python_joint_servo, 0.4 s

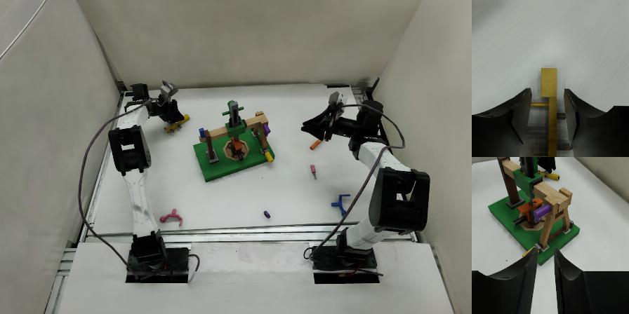R joints -9 88 53 20 -75 -15, 378 -195 236, 39 92 -7, 92 -39 0, 18. L joints 9 148 123 -27 49 35, 604 292 52, 53 -68 -51, -73 -67 13, 38. Camera -191 23 964, 53 2 -85, -1 -100 -3
right.servo_j([-0.149, 1.542, 0.924, 0.342, -1.304, -0.260])
right.gripper.move(0.018)
left.servo_j([0.163, 2.592, 2.154, -0.476, 0.861, 0.620])
left.gripper.move(0.038)

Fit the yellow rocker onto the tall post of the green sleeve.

left.servo_j([0.161, 2.580, 2.158, -0.471, 0.865, 0.622])
